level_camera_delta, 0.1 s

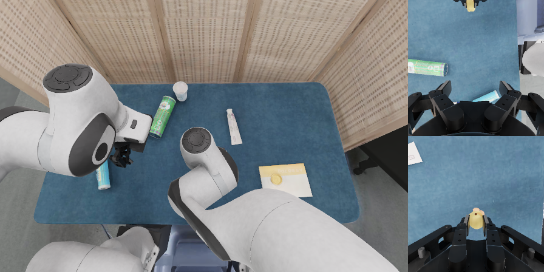R -19 743 148, 0 100 1, -16 1 -99, 22. L -218 568 175, -3 100 -4, -18 -4 -98, 85. Camera 877, 0 94 35, 100 0 0

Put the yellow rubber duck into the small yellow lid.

R533494497500500500478
